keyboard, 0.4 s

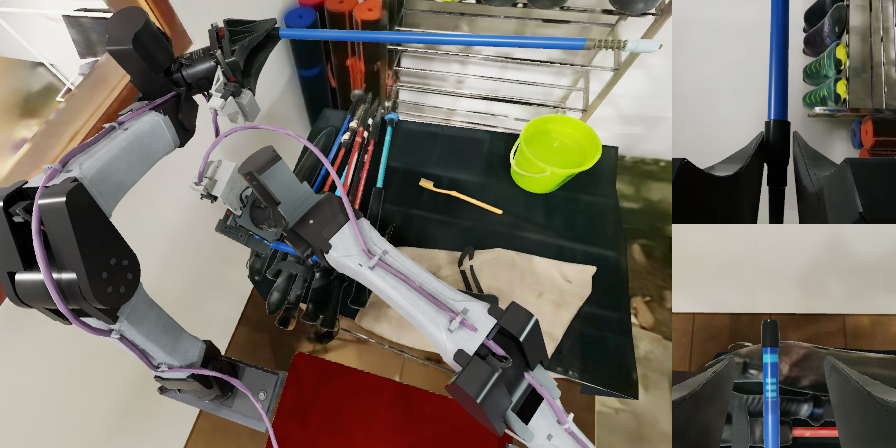R -230 511 263, -82 49 30, 32 -5 95, 67. L -141 304 493, 96 -3 27, 3 100 1, 20. Camera 644, -12 89 44, 99 13 0

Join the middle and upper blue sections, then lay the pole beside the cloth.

R> x1 L> r1 x20
